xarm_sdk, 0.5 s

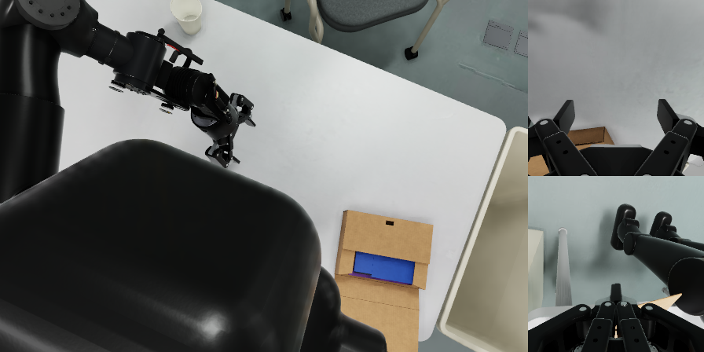R -69 -402 89, 12 35 -93, -24 92 31, 0. L 271 82 141, 2 -39 -92, 100 5 0, 87. Camera 89 -55 1047, 15 7 -99, 44 -90 0
right.set_servo_cartesian([-69.5, -401.6, 88.8, 161.5, 11.4, -169.0])
right.set_gripper_position(0)
left.set_servo_cartesian([271.3, 82.1, 141.4, -180.0, 22.7, 93.0])
left.set_gripper_position(842)

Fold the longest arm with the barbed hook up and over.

right.set_servo_cartesian([-42.8, -389.3, 75.3, 160.9, 11.3, -168.9])
left.set_servo_cartesian([271.6, 82.0, 141.4, -180.0, 22.7, 93.0])
left.set_gripper_position(850)
